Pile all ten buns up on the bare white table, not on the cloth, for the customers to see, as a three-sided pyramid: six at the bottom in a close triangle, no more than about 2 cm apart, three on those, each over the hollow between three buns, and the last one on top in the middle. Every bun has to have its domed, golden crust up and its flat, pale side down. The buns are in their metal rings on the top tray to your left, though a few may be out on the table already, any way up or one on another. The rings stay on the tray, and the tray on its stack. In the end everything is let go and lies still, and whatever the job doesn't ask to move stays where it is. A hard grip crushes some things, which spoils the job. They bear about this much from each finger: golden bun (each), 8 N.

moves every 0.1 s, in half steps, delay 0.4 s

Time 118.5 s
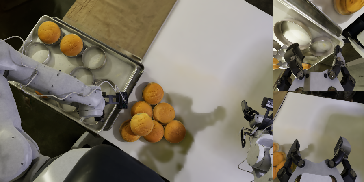C581 R622745274523558578595501470119e598667157 L461769272499600500508500400100e396671296

L438494525500492500500
L434496523500492500500
L435496525500494500500
L435494525500494500500
L438494528502492499500
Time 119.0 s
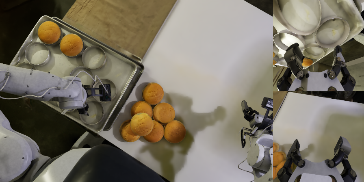C581 R622745274523558578595501470119e598667157 L443768279500600499512499401100e375666284

L438496528502492499500
L437496526502494499500
L436494529502492499500
L437494531502492499500
L440494531502494499500
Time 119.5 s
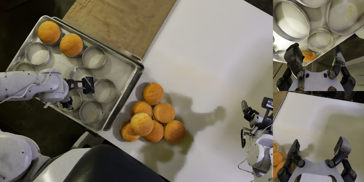C581 R622745274523558578595501470119e598667157 L428767284500600499515499401100e363664270

L463494520
L466496518502494499500e494484482
L465496519e494484482
L457498514
L473498509501496502500
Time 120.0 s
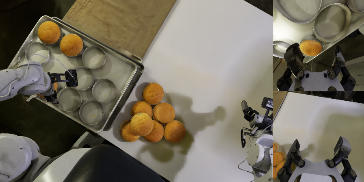C581 R622745274523558578595501470119e598667157 L412766291500600499519499402100e356661256

L480498510
L480498510
L480498510
L485498506500496500500
L487498505
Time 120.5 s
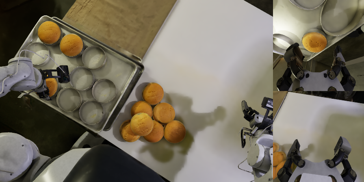C581 R622745274523558578595501470119e598667157 L405766294500600500521500402100e354659253

L490498503
L490498506
L490498506
L487498505
L493498504
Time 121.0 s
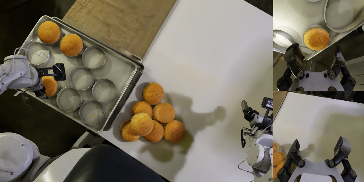C581 R622745274523558578595501470119e598667157 L402766295499600499523500403100e354659251

hold
hold
hold
L502512499
L503526498
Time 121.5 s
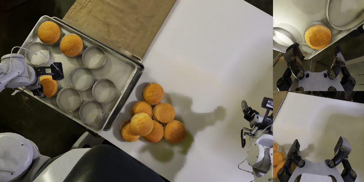C581 R622745274523558578595501470119e598667157 L400765296499600500523500403100e354658250

L502520496
L501518497
L499520498
L498520497
L499516498
L501516497
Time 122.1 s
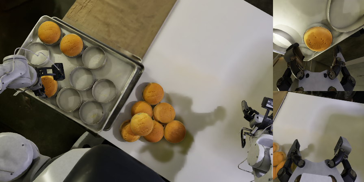C581 R622745274523558578595501470119e598667157 L400769296500600500523500403100e354659252

L501512497
L501510497
L500512500
L499512498
L499508498500500500495
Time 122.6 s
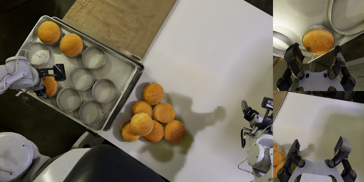C581 R622745274523558578595501470119e598667157 L400773296500600500523500403100e355659255

L501504497500500500495
L501502497500500500495
L502500499500500500495
L502500499499500498495
L502500499499500498495
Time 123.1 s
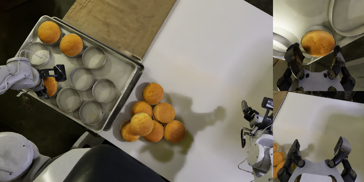C581 R622745274523558578595501470119e598667157 L400775296500600500523500403097e356660256

L500500500500500500495
L500500500500500500495
L500500500500500500495
L500500500500500500495
L500500500500500500495
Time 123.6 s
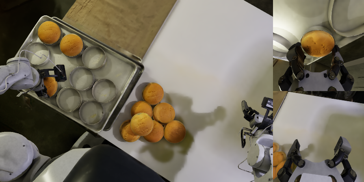C581 R622745274523558578595501470119e598667157 L400775296500600500523500403088e356660256

L500500500500500500495
L500500500500500500509
hold
hold
hold
